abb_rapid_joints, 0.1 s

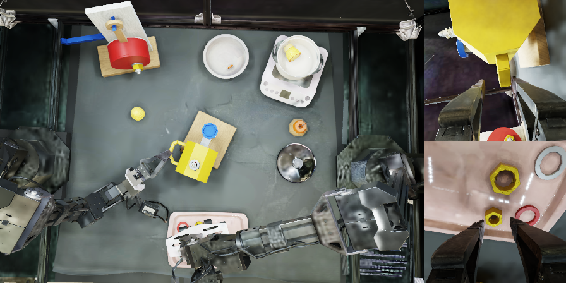R joints 19 36 -13 -1 66 -85, -163 10 30, 0 2 -100, -27 96 2, 30. L joints -26 32 55 118 86 -82, 34 92 78, 58 -82 -4, 5 9 -99, 33. Camera 3 -17 860, 9 -1 -100, 3 -100 1
T_ROB_R: MoveAbsJ [19.1,36.0,-13.5,-0.7,65.5,-85.4], vmax, fine, tool0;
T_ROB_R: g_MoveTo 30.4;
T_ROB_L: MoveAbsJ [-26.0,31.9,54.6,118.0,86.3,-82.0], vmax, fine, tool0;
T_ROB_L: g_MoveTo 33.4;

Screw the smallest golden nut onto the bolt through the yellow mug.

T_ROB_R: MoveAbsJ [19.2,36.6,-12.5,-0.9,64.4,-85.4], vmax, fine, tool0;
T_ROB_R: g_MoveTo 29.4;
T_ROB_L: g_MoveTo 33.5;
